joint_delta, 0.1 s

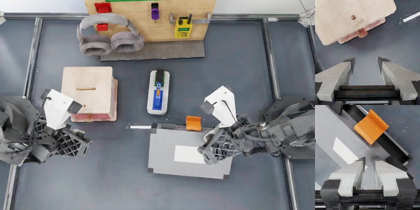R joints 18 -14 38 -20 50 84, -55 -151 144, 14 34 -93, 62 -76 -19, 12. L joints -27 -16 42 29 67 -105, -39 215 133, 37 -18 -91, -42 -91 0, 40. Camera -163 -9 792, 30 -1 -96, 0 -100 1

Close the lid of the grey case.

R423507561578398384499 L500500500500500500501
